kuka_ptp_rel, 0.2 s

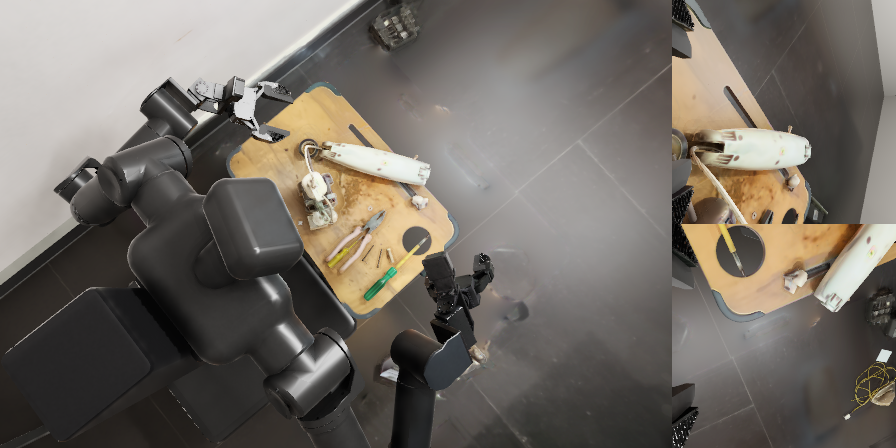R joints 22 -61 -13 -149 0 56 45, 392 -276 226, 54 29 -79, 82 -38 42, 72. L joints 35 19 23 -117 9 9 -57, 326 264 114, 64 -64 -43, -70 -71 1, 76. Camera 126 -145 1460, 8 9 -99, 77 -64 0

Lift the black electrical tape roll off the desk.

R: PTP_REL {A1 -4.88, A2 -6.52, A3 6.02, A4 0.86, A5 0.65, A6 -2.13, A7 0.67}
R: GRIP(71.9)
L: PTP_REL {A1 -1.92, A2 1.10, A3 -2.40, A4 6.54, A5 -0.61, A6 -6.73, A7 -2.59}
L: GRIP(75.7)
